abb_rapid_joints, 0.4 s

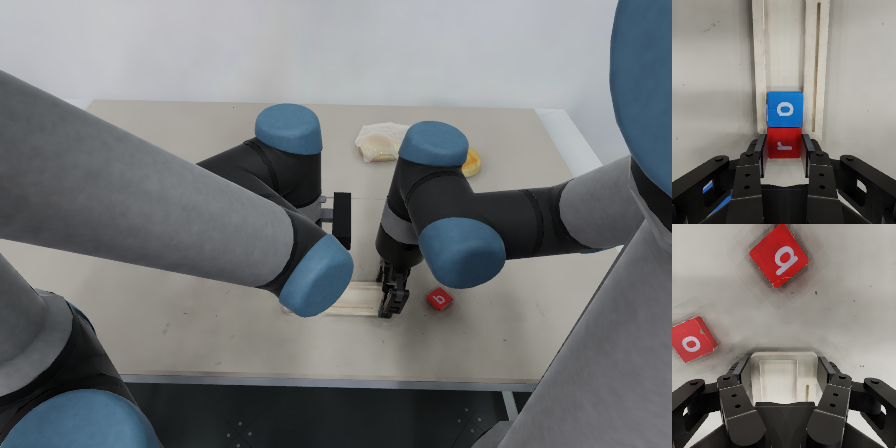R joints -171 -88 142 -144 -83 100, 319 -35 18, 0 12 -99, -100 1 1, 58. L joints -226 -93 142 -139 -90 44, 326 104 30, -1 0 -100, -100 0 1, 29. Camera -116 41 593, 72 1 -70, 2 -100 1
T_ROB_R: MoveAbsJ [-170.9,-88.5,141.7,-144.2,-83.5,99.7], vmax, fine, tool0;
T_ROB_R: g_MoveTo 57.7;
T_ROB_L: MoveAbsJ [-226.5,-93.1,142.3,-139.0,-90.1,44.0], vmax, fine, tool0;
T_ROB_L: g_MoveTo 28.9;

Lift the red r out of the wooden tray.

T_ROB_R: g_MoveTo 47.7;
T_ROB_L: MoveAbsJ [-226.4,-94.3,141.6,-137.0,-90.1,44.0], vmax, fine, tool0;
T_ROB_L: g_MoveTo 0.3;
